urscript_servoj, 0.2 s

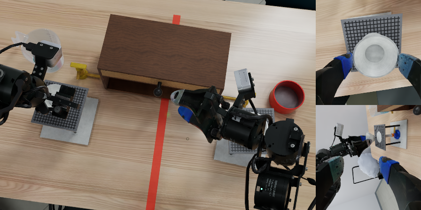R joints 6 13 5 100 83 -20 -78, 287 -34 250, 32 88 -34, -12 -32 -94, 47. L joints -27 -57 38 98 -61 17 71, 290 227 154, 24 -6 -97, -17 -99 2, 61. Camera 66 -31 899, 31 5 -95, 16 -99 0
servoj([0.0975, 0.2187, 0.0832, 1.7510, 1.4467, -0.3483, -1.3611]) # right
rq_move(127) # right
servoj([-0.4627, -1.0019, 0.6681, 1.7121, -1.0729, 0.3003, 1.2384]) # left
rq_move(89) # left

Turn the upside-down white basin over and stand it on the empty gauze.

rq_move(123) # right
servoj([-0.4443, -0.9691, 0.6927, 1.6602, -1.0470, 0.2833, 1.1792]) # left
rq_move(200) # left
